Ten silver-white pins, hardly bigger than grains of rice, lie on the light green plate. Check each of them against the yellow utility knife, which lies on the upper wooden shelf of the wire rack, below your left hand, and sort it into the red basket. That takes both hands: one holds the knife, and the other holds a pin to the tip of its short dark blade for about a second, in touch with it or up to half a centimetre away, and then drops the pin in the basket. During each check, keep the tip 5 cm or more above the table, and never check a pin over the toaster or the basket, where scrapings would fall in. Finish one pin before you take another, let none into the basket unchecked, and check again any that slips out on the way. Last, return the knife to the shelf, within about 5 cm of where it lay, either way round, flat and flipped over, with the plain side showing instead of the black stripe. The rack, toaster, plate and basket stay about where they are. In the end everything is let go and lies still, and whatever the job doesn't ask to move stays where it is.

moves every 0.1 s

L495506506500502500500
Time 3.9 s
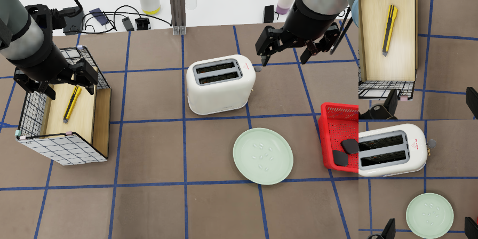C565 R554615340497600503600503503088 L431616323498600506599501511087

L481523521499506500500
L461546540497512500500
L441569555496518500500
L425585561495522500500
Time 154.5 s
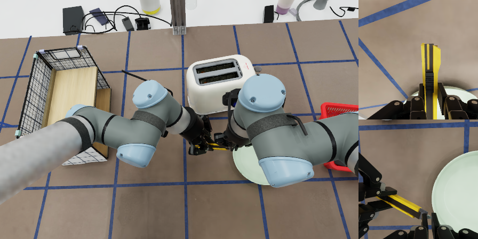C565 R531670307500600500600500501009 L516680311548587485530500595020

R545503526500506500491
R574504539500509500491
R604506547500512500491
R631506550500514501491
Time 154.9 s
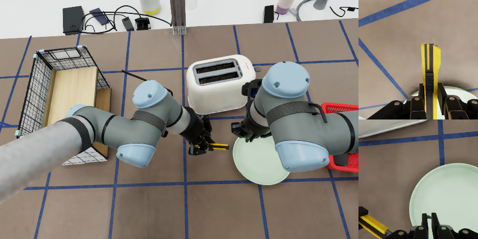C565 R543670314500600500600500496009 L516680311548587485530500595020

R609505538500512501491
R624505531500513501491
R635506522500514500491
R609505514500511500491
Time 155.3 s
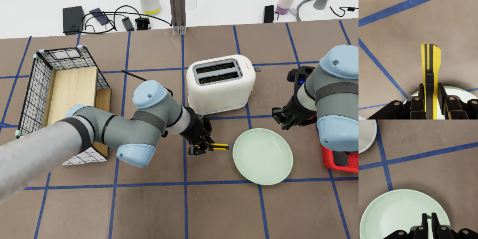C565 R577672324500600499599500483009 L516680311548587485530500595020

R621505506500512500491
R624504497500513500491
R626504490500513500491
R616504485501512500491
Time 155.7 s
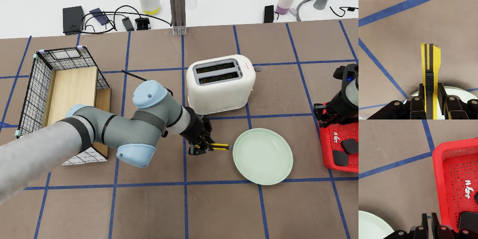C565 R606673325500600499596500473009 L516680311548587485530500595020

R591503485501509500491
R561502488501506500491
R535501492500504500491
R518501496
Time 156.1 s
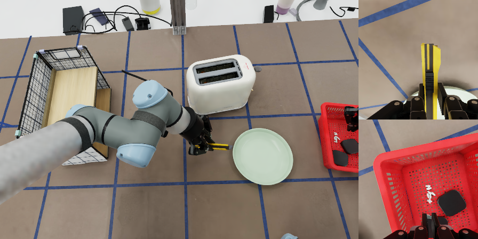C565 R624673322500600500594500467009 L516680311548587485530500595020

R508500498
R504500499
R502500499
hold
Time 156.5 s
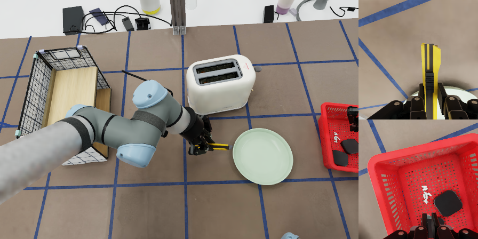C565 R625673321500600500594500466009 L516680311548587485530500595020

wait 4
R500506500
R500512500
R500518500
R499522500
R499524500
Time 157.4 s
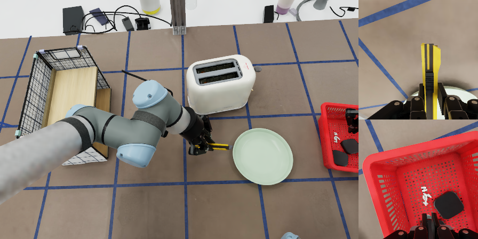C565 R625677321500600500594500466009 L516680311548587485530500595020

R499525500
R499525500
R499525500
R499520500
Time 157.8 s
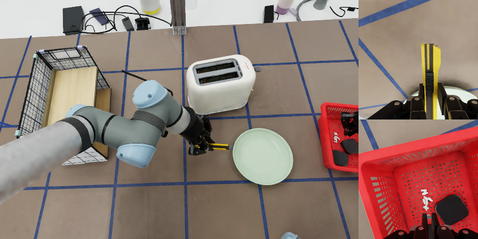C565 R625683321500600500594500466009 L516680311548587485530500595020

R499520500500500500527
R499520500500500500527
R493497499500500500527
R487475497500500500527
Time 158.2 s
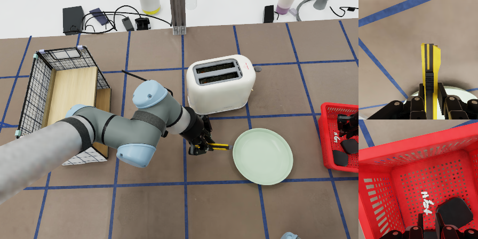C565 R625686321500600500594500466027 L516680311548587485530500595020

R481453496500500500517
R477438496
R481448497
R486463498
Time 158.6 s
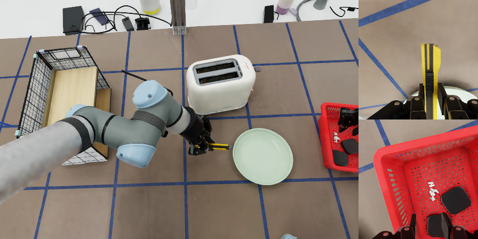C565 R621675320500600499594500466036 L516680311548587485530500595020

R492478499
R495488500
R498495500
hold
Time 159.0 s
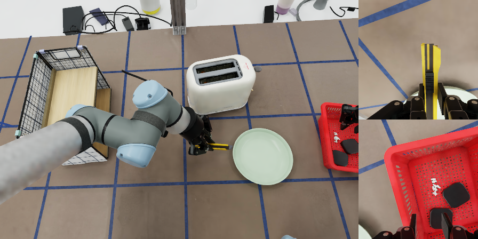C565 R619670320500600499594500466036 L516680311548587485530500595020

hold
R501502501
R501503501
R501503501
R501503501
R501503501
R501503501
R501503500
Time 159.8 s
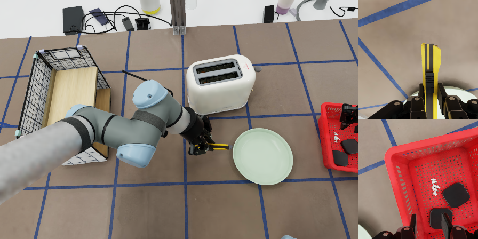C565 R619670320500600500594500466036 L516680311548587485530500595020

R500503500
R500502499
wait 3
R496502499501499501500
R483506499502498505500
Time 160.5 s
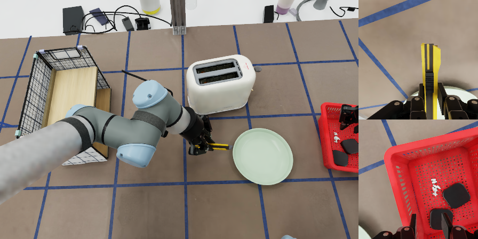C565 R619671320499600500594500466036 L516680311548587485530500595020

R463512498503497511500
R440517497505496518500
R416521495507495525500
R396521492509494531500
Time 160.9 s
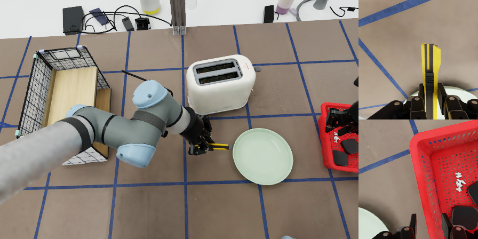C565 R606675320486599503594514469036 L516680311548587485530500595020

R380518488510494536500
R370511485512495540500
R398506487509496531500
R397499484510497533500
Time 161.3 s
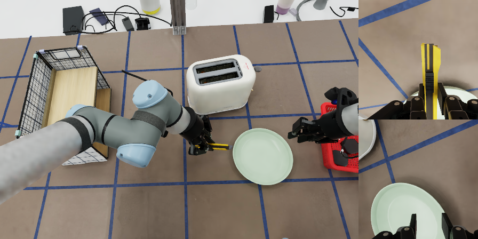C565 R578678317457590510587544476036 L516680311548587485530500595020

R398492482510498533500
R394485479511499536500
R396479478511500537500
R405475478510501536500
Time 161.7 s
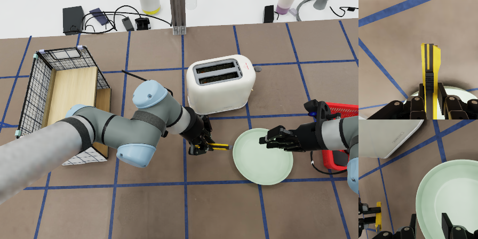C565 R553676312433573516570569482036 L516680311548587485530500595020

R419473480509502532500
R436475483508503527500
R454480487506502520500
R471486491504502513500
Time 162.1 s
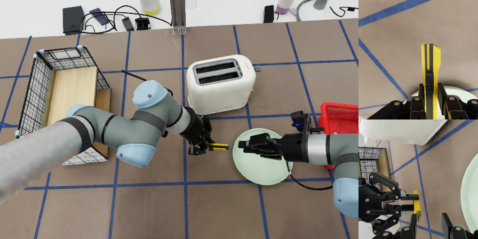C565 R536670308419554522552584486036 L516680311548587485530500595020

R484491495502501507500
R492495497501501504500
R496497499
R498499499
